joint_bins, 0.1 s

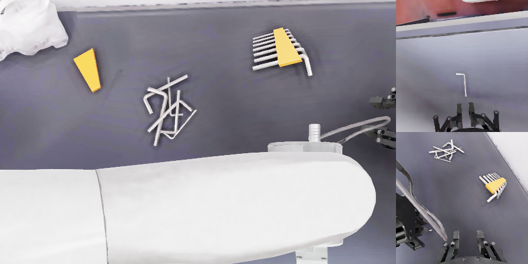R joints 44 58 -57 -91 33 26 50, 453 -191 97, 23 62 -75, 94 -35 0, 30. L joints -82 5 105 -83 17 -7 -58, 376 -129 46, 13 -25 -96, 7 97 -25, 11. Camera 287 4 720, 24 4 -97, -1 -100 -4

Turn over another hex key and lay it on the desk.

128 128 128 128 128 128 128 108 127 131 128 130 127 120 128 40
